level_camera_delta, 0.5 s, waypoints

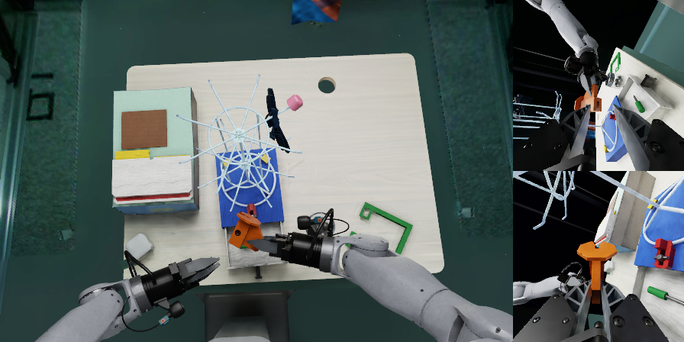R -8 1009 83, -97 20 17, 24 93 28, 10. L -93 1015 42, 90 16 41, -3 96 -29, 34. Camera 1163, 0 97 23, 100 0 0

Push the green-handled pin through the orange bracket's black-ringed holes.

R516516546551512463490 L511539516436480512501
